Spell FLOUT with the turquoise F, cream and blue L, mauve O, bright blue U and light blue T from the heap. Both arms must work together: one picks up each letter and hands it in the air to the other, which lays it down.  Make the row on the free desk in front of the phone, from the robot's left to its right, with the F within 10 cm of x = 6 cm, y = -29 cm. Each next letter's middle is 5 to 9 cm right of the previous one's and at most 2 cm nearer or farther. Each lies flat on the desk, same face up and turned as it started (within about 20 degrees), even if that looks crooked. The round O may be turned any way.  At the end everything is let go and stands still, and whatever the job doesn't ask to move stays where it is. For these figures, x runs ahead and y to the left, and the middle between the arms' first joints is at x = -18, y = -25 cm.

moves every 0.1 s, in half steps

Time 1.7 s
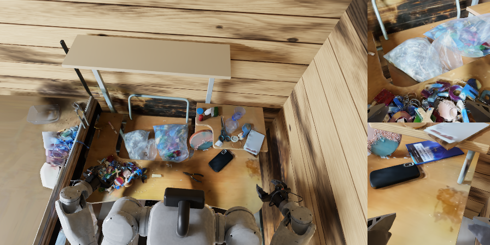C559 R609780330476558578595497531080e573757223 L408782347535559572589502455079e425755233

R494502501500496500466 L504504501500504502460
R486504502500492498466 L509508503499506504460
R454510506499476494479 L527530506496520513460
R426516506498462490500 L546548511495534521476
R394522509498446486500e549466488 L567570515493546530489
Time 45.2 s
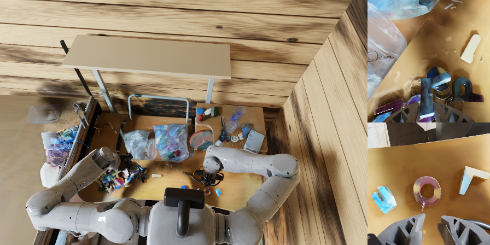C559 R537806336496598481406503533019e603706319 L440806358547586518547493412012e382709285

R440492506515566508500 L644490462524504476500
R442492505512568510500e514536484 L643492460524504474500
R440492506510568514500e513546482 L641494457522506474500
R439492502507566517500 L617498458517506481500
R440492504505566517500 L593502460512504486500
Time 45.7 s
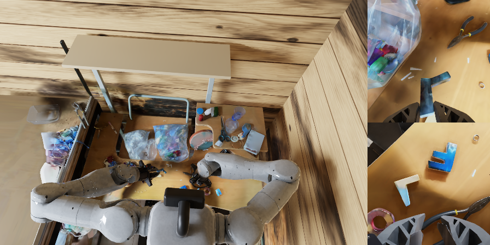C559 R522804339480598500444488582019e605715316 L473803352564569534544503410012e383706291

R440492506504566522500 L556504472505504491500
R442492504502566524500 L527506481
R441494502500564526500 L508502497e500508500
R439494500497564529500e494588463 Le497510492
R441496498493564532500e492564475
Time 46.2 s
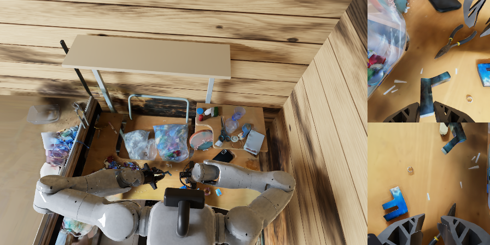C559 R508801343464591520503480598019e605731310 L478804349566567533543503410012e385705297

R439496500493562534500
R440494508492564536500
R436494504488566540500
R442498495486556541500e476572455
R446498495486546539500e481542473
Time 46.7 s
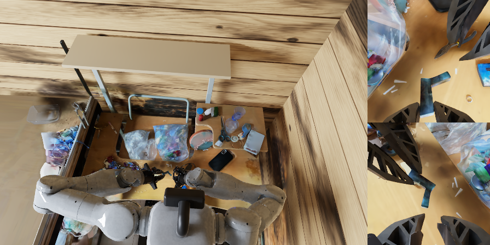C559 R493798346451578538557496582019e600748301 L478804349566567533543503410012e385705297

R467500499492530524500
R479502495492518515500
R491502497495510507500
Re502488512
Re505484515
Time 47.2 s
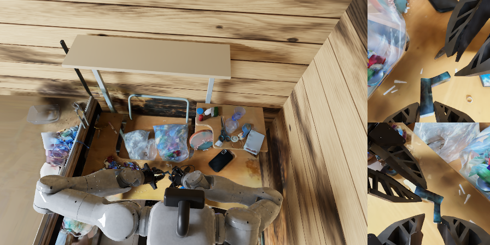C559 R489798345448575540566506575019e598751300 L478804349566567533543503410012e385705297

R503502506
R503502504
R502502502
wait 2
R500504502
R498506502502500500500
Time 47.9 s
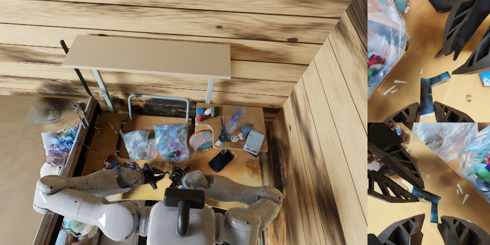C559 R489798346448575541566505575019e598751301 L478804349566567533543503410012e385705297

R493514507
R487522510504500499500
R486526512506500499500
R485526509506500499500e486502514
R488518504e490498514
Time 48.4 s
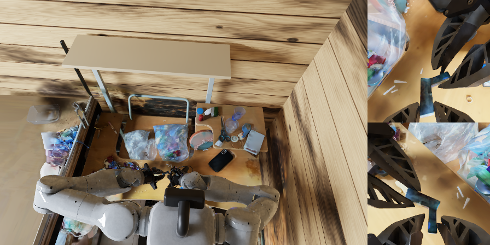C559 R487804348449574544567502574019e596752302 L478804349566567533543503410012e385705297

R495508505
R497502505502500500487
R498500500500500500487
R498500498500500500494
hold
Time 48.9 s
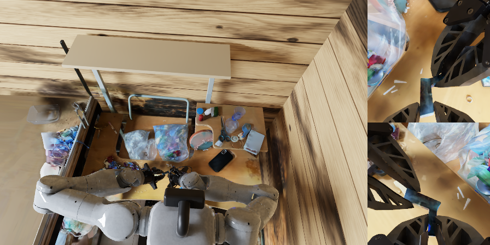C559 R486805349449574544567501574008e595752303 L478804349566567533543503410012e384706296

hold
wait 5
L495496497502500500514
L491490493502500500510
L480480489500498500506
R502500500 L470470491
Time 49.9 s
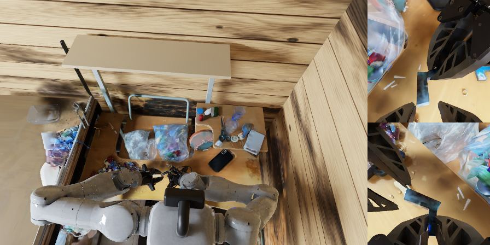C559 R486805349449574545567501574008e596751302 L475802346566568533542503409022e383709285

R521502494 L457466499
R541504491500498498500 L447468511
R582510478497494496500 L419470515502496500540e514518413
R611512472500494498500 L399472515500498500540
R637516471499494496500 L407478515502496502540
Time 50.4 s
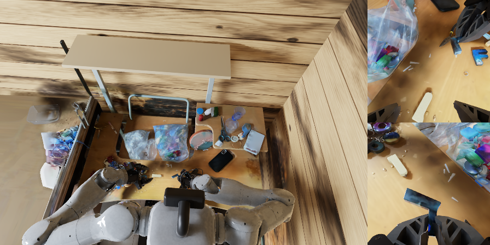C559 R500806345448574543564501577008e607743296 L461795346567567532542502409054e384718260

R642518464497494494500 L425482514502496502525
R647516468499494494500e569404401 L461490507500498500513
R646518466497494494500e552404400 L481496507e498490500
R648520463495496495500 Le497490505
R650520465497496494500
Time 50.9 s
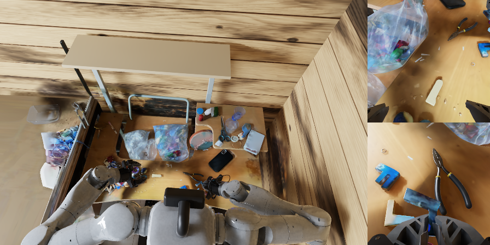C559 R537810335446576537557501582008e624717272 L451792348566567534543503410078e385717256

R650520465497496492500
R650522463497494492500
R642520466497494494500
R637520467497496494500
R601520475499498494500
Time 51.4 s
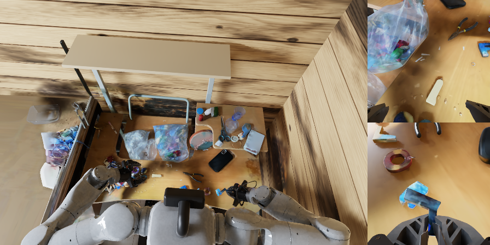C559 R570814327446578533552500585008e625702261 L451792348566567534543503410078e385717256

R570522482
R533522489
R515524495
R502520498
R500516498
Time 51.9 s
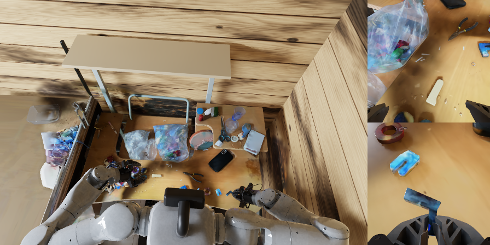C559 R576819326448579533552500585008e625703261 L451792348566567534543503410078e385717256

R500508498
hold
hold
hold
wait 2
R500502500498500500510
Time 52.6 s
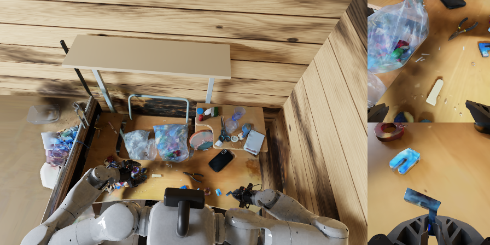C559 R576820325448579533552500585008e625703262 L451792348566567534543503410078e385717256

R500502500498500500510
R500500502500500500507
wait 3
R502498500
R502496500
R508480497
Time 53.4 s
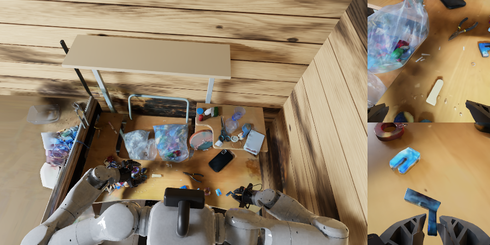C559 R577819325448579532552500585017e625702261 L451792348566567534543503410078e385717256

R511464494
R526442486500500500540
R537428478500500500540
R547426476502500500540
R545428476502500500530
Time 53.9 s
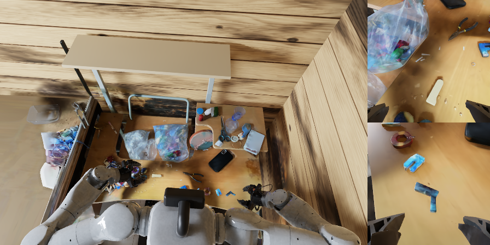C559 R585805320447579531552501585067e622690253 L451792348566567534543503410078e385717256

R532450485502500500517
R519468493502500500506
R505484495
R500492500e497488505
R496496501
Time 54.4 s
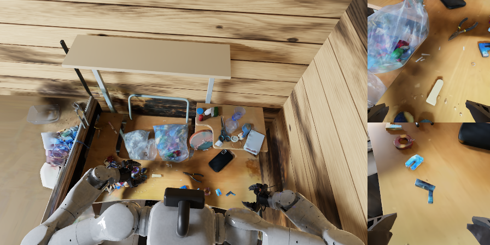C559 R589799318448579532552500585078e620685250 L451792348566567534543503410078e385717256

R495498497
R496498499
hold
hold
hold
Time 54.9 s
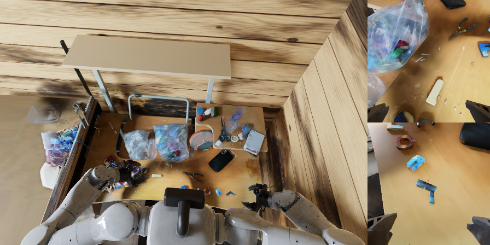C559 R588799318448579532552500585078e620684250 L451792348566567534543503410078e385717256

hold
hold
hold
hold
hold
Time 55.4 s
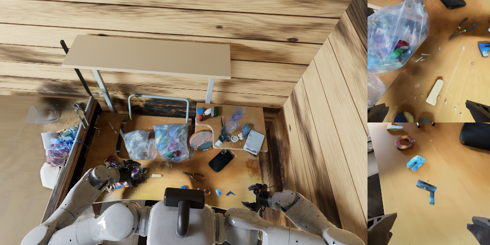C559 R588799318448579532552500585078e620684250 L451792348566567534543503410078e385717256

hold
hold
hold
hold
hold
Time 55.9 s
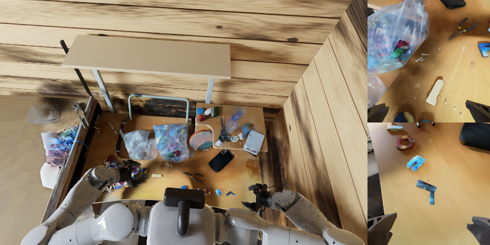C559 R588799318448579532552500585078e620684250 L451792348566567534543503410078e385717256

done
